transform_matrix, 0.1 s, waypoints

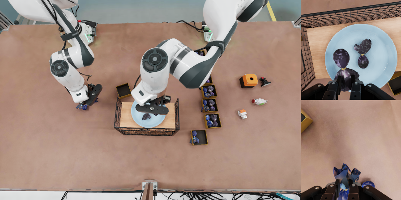R 499 -341 84, 0 -1 -100, 91 -41 1, 18. L 587 39 246, 0 0 -100, -14 -99 0, 21. Camera 825 29 934, -35 -2 -94, 0 100 -2
right matrix: 0.406 0.914 0.004 0.499 0.914 -0.406 -0.011 -0.341 -0.009 0.008 -1.000 0.084; gripper: 0.018
left matrix: 0.990 -0.138 0.002 0.587 -0.138 -0.990 0.001 0.039 0.002 -0.001 -1.000 0.246; gripper: 0.021

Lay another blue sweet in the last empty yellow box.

right matrix: 0.408 0.913 -0.006 0.498 0.913 -0.408 0.001 -0.342 -0.002 -0.006 -1.000 0.086; gripper: 0.000
left matrix: 0.988 -0.154 0.000 0.585 -0.154 -0.988 -0.001 0.039 0.000 0.001 -1.000 0.249; gripper: 0.000
